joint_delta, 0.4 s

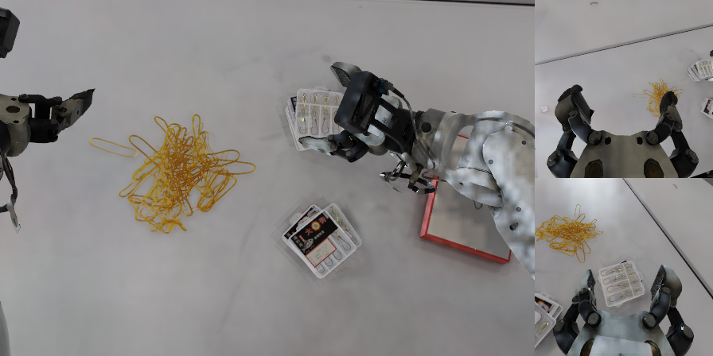R joints -65 -72 58 -76 -85 -37 9, 479 2 67, 44 79 -41, 89 -42 16, 102. L joints 89 -76 -112 -117 57 -25 -65, 447 348 206, 76 -21 -61, -25 -97 3, 120. Camera 152 200 883, 26 -15 -95, -4 -99 14

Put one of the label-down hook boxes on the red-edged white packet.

R504497493519484507480490
